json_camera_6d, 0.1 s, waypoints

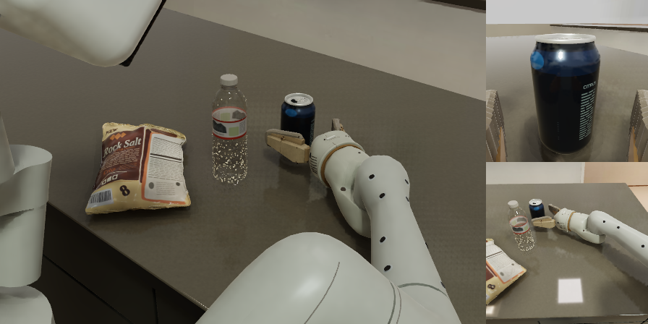R 113 -62 1129, -35 -46 82, 94 -17 30, 127. Camera 575, 0 -87 -50
{"arm": {"position": [0.113, -0.062, 1.129], "rotation": [0.000, -0.870, -0.494, 0.938, -0.171, 0.302], "gripper": 0.127}}

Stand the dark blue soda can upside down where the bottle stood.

{"arm": {"position": [0.103, -0.072, 1.151], "rotation": [-0.005, -0.872, -0.490, 0.933, -0.180, 0.311], "gripper": 0.122}}
